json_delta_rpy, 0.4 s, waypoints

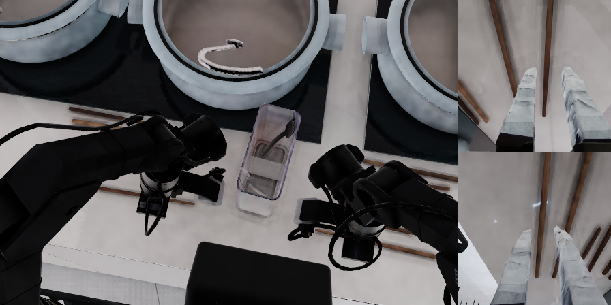R 232 -169 48, 1 -15 -99, 100 -3 1, 24. L 238 180 44, 0 17 -98, -100 -2 0, 24. Camera 58 16 884, 31 6 -95, 19 -98 0

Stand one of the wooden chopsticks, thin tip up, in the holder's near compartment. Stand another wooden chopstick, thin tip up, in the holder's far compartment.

{"right": {"position": {"x": -1.9, "y": -3.7, "z": -37.1}, "rotation": {"roll": -1.1, "pitch": 0.4, "yaw": 0.0}}, "left": {"position": {"x": -0.7, "y": -0.4, "z": -32.3}, "rotation": {"roll": -0.1, "pitch": -0.1, "yaw": 0.0}}}
